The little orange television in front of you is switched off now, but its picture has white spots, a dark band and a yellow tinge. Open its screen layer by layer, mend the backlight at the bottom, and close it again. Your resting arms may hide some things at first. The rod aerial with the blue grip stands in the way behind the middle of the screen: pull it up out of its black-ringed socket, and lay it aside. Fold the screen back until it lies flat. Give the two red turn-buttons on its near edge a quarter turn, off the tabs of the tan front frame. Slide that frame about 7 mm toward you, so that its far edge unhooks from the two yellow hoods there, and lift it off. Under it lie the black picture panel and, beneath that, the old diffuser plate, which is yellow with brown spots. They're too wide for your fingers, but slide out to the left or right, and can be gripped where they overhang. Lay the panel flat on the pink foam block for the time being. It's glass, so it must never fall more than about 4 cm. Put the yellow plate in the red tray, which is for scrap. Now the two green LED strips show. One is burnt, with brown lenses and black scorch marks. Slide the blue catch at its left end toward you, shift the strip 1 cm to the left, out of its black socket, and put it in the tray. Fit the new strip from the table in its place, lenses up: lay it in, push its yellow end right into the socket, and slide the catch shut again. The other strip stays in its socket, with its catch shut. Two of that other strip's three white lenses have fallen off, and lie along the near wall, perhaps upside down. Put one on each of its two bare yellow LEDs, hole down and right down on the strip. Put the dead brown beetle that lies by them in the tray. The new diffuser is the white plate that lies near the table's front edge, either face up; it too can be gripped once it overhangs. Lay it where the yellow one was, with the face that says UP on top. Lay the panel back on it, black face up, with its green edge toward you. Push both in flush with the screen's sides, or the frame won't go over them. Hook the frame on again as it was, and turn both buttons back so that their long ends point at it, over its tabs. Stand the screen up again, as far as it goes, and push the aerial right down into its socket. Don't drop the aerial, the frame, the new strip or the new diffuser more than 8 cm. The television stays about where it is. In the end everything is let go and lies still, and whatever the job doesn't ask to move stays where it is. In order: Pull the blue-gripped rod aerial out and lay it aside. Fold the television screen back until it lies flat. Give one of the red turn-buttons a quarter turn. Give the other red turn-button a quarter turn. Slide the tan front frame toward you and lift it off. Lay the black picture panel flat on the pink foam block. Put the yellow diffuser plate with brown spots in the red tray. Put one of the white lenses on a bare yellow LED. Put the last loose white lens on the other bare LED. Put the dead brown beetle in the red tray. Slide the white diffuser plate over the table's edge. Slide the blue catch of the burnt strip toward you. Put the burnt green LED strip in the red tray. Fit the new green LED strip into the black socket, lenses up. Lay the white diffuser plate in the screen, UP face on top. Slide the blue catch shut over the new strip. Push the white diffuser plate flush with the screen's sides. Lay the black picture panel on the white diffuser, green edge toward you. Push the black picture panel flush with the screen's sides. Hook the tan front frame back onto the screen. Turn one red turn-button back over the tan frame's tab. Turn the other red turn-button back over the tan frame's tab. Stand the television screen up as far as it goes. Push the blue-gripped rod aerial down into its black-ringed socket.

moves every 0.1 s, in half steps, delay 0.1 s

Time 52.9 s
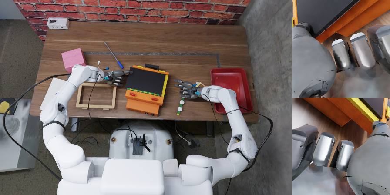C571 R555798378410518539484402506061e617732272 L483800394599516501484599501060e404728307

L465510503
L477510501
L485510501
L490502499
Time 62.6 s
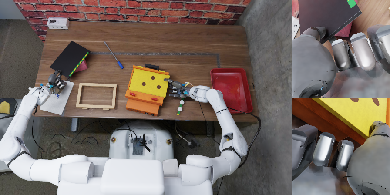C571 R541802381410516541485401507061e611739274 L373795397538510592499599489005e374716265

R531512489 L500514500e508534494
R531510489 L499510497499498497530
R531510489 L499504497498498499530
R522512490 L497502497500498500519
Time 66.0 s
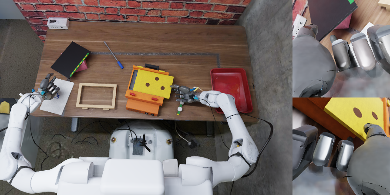C571 R548796371407508536494400507025e617733267 L371786386542511590492599492033e374722249

R487502506 L563484500510518514500e507518479
R487500508 L567484501511518518500e507524479
R487500506 L565484500510516514500
R492500506500500500475 L565482502510516514500
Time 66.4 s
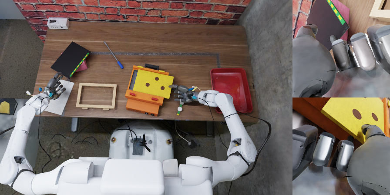C571 R546797372407508536494400507025e617734268 L381783386550510586481598499033e375724246

R494500504500500500475 L568486503511518518500
R497502503 L565488502510516516500
R497504501 L569492501510516516500
R497504501 L573492503510518520500
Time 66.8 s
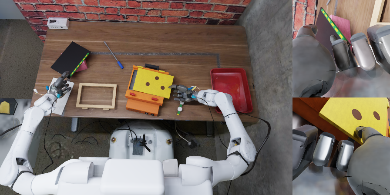C571 R545796372407508536494400507004e616734268 L393780387558511581470595509033e375724245

R499504502 L565494500508516515500
R499504502 L565494502507516517500e505512504
R499504504 L568492505510518522500e506516508
R499504504 L564490504510516514500
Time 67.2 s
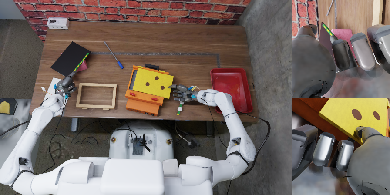C571 R545796373407508536494400507004e616734269 L407779387566516573457588520033e376725246

R499504502 L564492504510516516500
R499504502 L570494506510518522500
R499504502 L559494505508516515500
R499498502 L559494505509516518500e506512515
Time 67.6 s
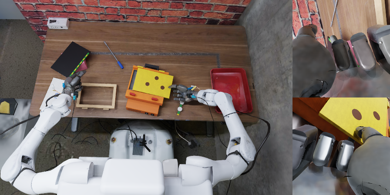C571 R545796373407508536494400507004e616735269 L418777388572519567449581531033e376726248

R499492502 L566496505511518525500e506516519
R499492502 L558494502506514513500
R499486502 L558496502506516515500
R501482504 L563496506509520524500
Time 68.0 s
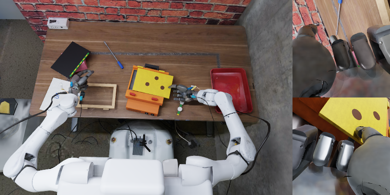C571 R545795372407508536494400507004e616734269 L428777389575526561442571541033e377728252

R501486504 L552496502507516517500e507514517
R501480504 L546496502506514515500e508518513
R499474502 L546498502506514515500
R501472504 L550494502506516515500
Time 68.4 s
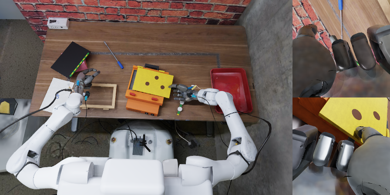C571 R545793372407509536494400508004e617733269 L437777389577533555439561549033e378729255

R501484504 L531496502503510509500
R501486504 L523498501504508508500
R499482504 L521500500503508509500
R501480504 L523500499501508509500
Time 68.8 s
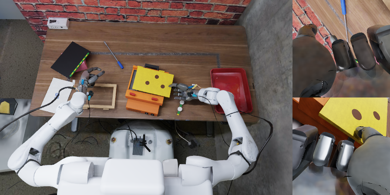C571 R545790372407509536494400508004e617732269 L443777389578537550438555556033e378730257

R501484504 L521498500502508507500e506512506
R501486504 L518496502503506505500e507512504
R499484504 L519498500503506505500
R501484504 L518496502503506505500
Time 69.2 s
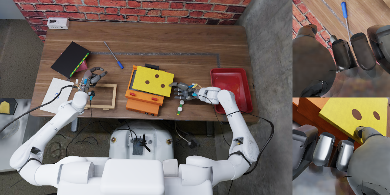C571 R545788372407508536494400508004e618731269 L446777389578540547438551559033e379731259

R501486504 L516498501503506505500
R501490504 L508498501
R499494504 L504500499
R499496504
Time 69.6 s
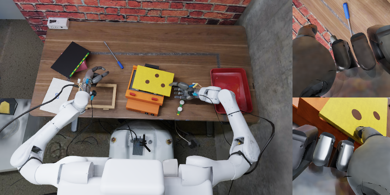C571 R545786372407508536494400507004e618731269 L448776390579542546438549562033e380732260

R501496504
R501496504
R499496502
R499496502
R501496503
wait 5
R528504497503508509498 L517500499501508509500
R556512489505518516498 L536500499505516516500
